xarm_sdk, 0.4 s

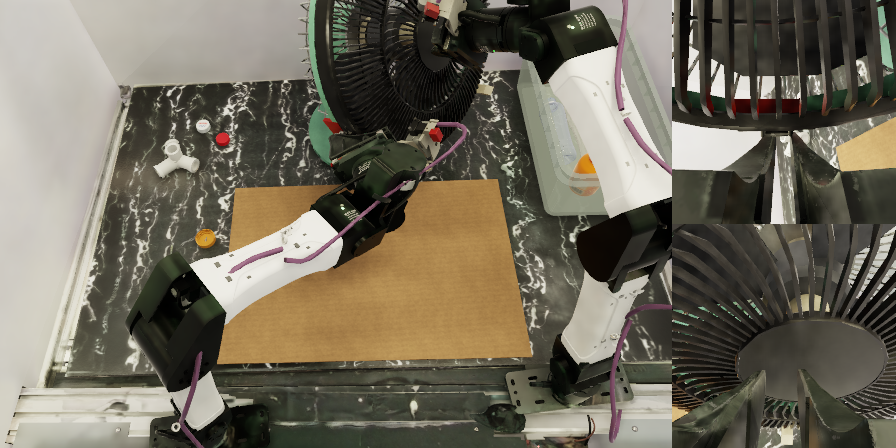R 469 -140 363, 62 65 -44, 77 -38 52, 22. L 374 28 264, 98 5 -19, -15 -44 -89, 8. Camera -171 63 942, 50 -1 -86, -11 -99 -5
right.set_servo_cartesian([468.7, -140.4, 362.9, 130.6, -47.3, 104.1])
right.set_gripper_position(218)
left.set_servo_cartesian([374.1, 27.8, 263.7, -102.1, -25.1, -82.0])
left.set_gripper_position(79)

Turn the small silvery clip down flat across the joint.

right.set_servo_cartesian([468.8, -140.3, 362.9, 130.5, -47.2, 104.2])
right.set_gripper_position(226)
left.set_servo_cartesian([376.0, 27.7, 265.5, -102.0, -25.6, -82.3])
left.set_gripper_position(80)
